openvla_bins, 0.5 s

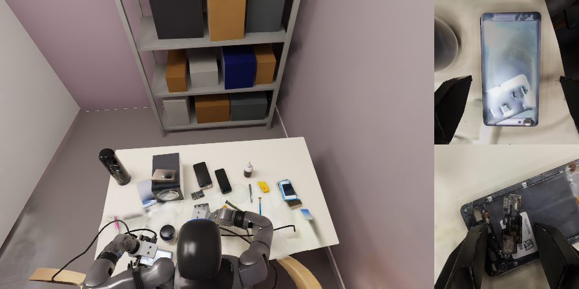R -56 364 1111, -42 45 79, 20 -80 57, 39. L -270 449 993, 38 61 70, -21 79 -57, 77. Camera 1135, -3 -57 -82

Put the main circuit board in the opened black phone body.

128 116 110 128 128 129 255 128 128 128 128 128 128 244
